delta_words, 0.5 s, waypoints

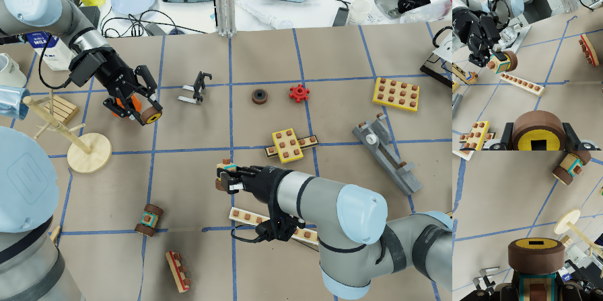R -29 603 225, -67 59 44, -74 -55 -39, 32. L -210 581 366, 62 50 -61, -78 50 -38, 52. Camera 802, -5 91 42, 100 5 0

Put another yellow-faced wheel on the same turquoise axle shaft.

R right 4 up 1 near 8 tipleft 1 close 31 L right 74 up 4 near 32 tipaway 15 cw 23 tipright 16 close 40
